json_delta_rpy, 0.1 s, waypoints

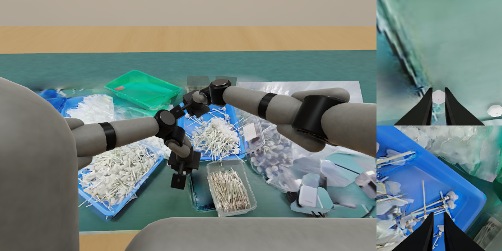R 645 51 98, 35 23 -91, 72 55 42, 11. L 419 73 12, -1 0 -100, 19 98 0, 13. Base. Camera 64 61 621, 70 0 -72, 0 -100 0

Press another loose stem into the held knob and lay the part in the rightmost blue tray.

{"right": {"position": {"x": -19.9, "y": -20.1, "z": 0.0}, "rotation": {"roll": -1.3, "pitch": 1.3, "yaw": 3.1}, "grip": 0.14}, "left": {"position": {"x": 0.7, "y": 0.0, "z": -0.1}, "rotation": {"roll": 0.5, "pitch": -0.3, "yaw": 0.5}, "grip": 0.09}}
